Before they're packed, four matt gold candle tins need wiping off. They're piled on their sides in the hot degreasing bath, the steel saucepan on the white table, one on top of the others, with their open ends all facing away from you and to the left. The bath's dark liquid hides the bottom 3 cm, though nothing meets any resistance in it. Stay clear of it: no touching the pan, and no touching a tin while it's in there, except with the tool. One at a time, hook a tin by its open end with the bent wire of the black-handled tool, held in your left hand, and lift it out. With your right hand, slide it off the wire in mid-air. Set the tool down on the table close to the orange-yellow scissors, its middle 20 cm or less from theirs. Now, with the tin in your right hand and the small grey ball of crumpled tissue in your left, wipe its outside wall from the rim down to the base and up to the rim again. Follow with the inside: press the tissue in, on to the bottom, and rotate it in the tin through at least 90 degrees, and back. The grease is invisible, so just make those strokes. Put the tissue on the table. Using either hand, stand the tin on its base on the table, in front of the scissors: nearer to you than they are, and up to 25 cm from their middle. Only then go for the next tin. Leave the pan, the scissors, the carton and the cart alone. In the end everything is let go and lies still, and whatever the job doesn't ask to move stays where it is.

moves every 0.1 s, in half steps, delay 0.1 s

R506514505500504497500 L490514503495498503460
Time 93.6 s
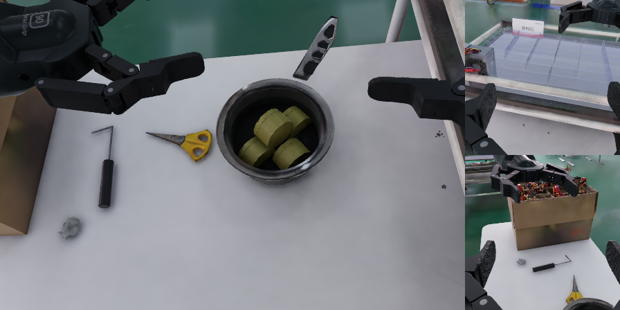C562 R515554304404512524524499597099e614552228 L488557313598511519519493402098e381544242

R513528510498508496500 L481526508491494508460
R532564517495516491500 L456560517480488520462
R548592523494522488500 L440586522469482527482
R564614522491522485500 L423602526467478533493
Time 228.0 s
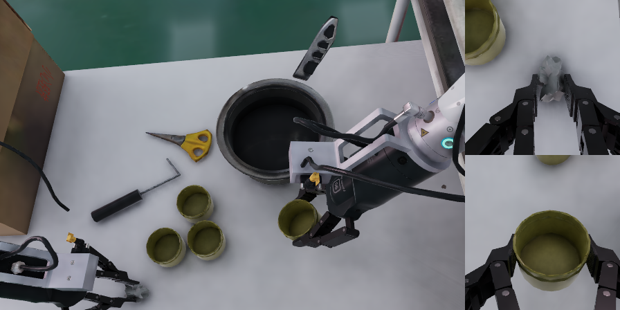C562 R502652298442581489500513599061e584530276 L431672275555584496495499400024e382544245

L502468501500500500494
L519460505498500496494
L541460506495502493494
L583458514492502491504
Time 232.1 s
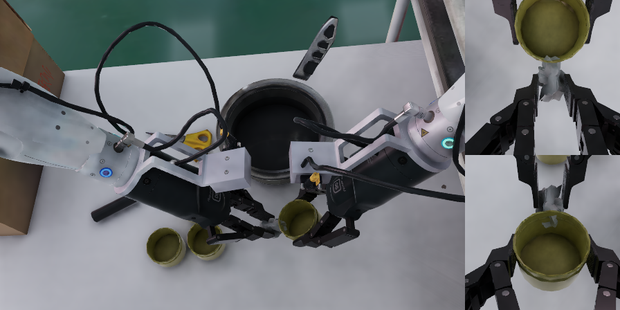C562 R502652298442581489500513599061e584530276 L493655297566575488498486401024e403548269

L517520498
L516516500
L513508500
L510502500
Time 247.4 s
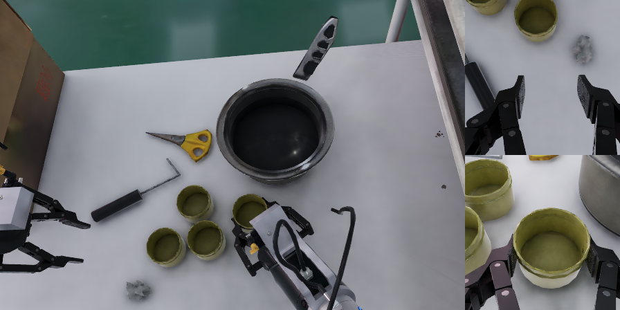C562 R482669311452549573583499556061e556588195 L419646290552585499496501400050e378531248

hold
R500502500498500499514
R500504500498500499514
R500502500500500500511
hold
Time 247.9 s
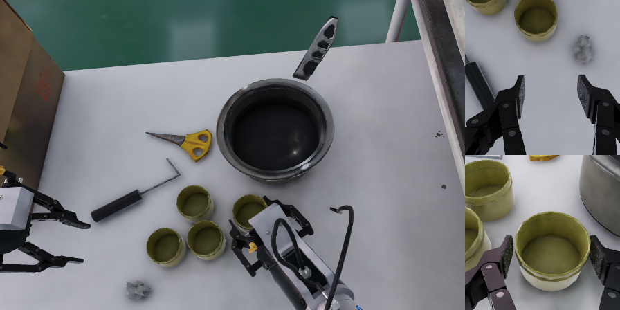C562 R482668311452549573583499556071e556589196 L419646290552585499496501400050e378531248

R504488495503500502500
R506472489505500504500
R513458477508498506500
R519450472511498506500
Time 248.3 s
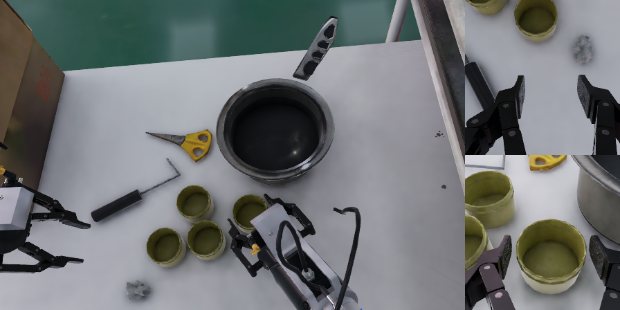C562 R482664311451545574583499556073e557588193 L419646290552585499496501400050e378531248

R502448471511496506500
R477442471511492509500
R456436475513486510500
R443438476515482510500
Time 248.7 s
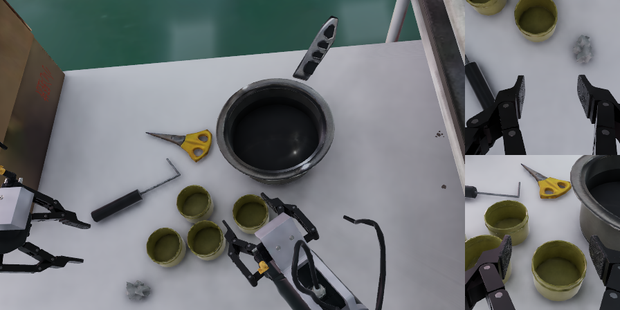C562 R481653307446537576582500558073e560586187 L419646290552585499496501400050e378531248

R452452483512486507500
R467468490506492505500
R487486495
R497496498
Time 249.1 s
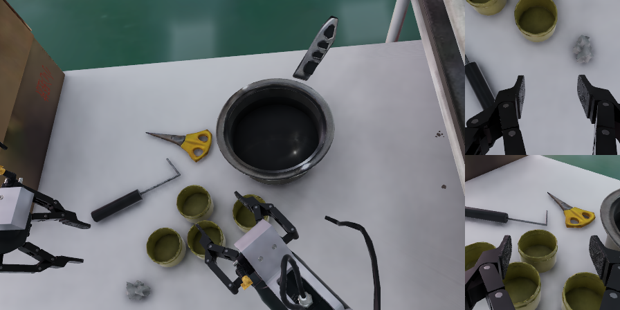C562 R472643304438528573576500565073e562586187 L419646290552585499496501400050e378531248

hold
hold
hold
hold
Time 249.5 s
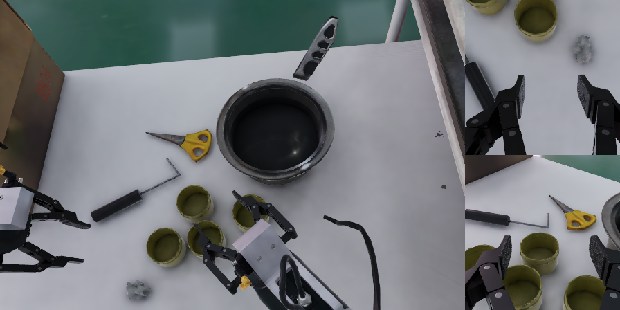C562 R472642303437527573576500565073e562586187 L419646290552585499496501400050e378531248

hold
hold
hold
hold
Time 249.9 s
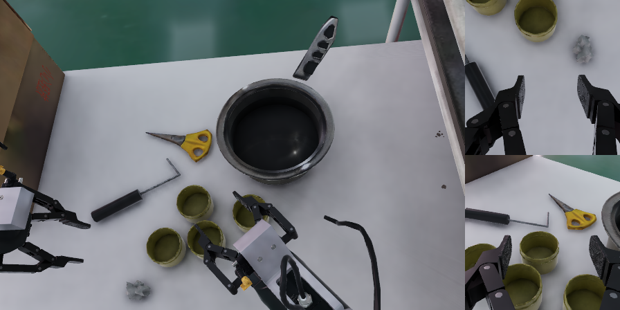C562 R472643303437528573576500565073e562586187 L419646290552585499496501400050e378531248

hold
hold
hold
hold
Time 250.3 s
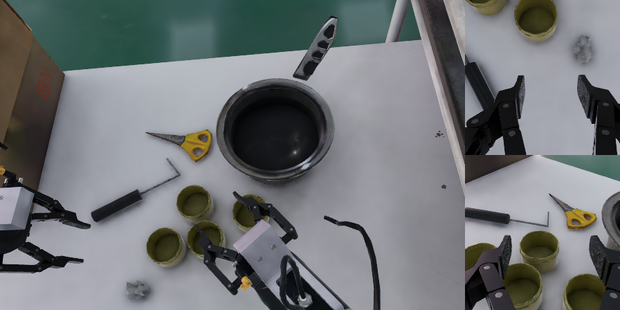C562 R472643303437528573576500565073e562586187 L419646290552585499496501400050e378531248

done
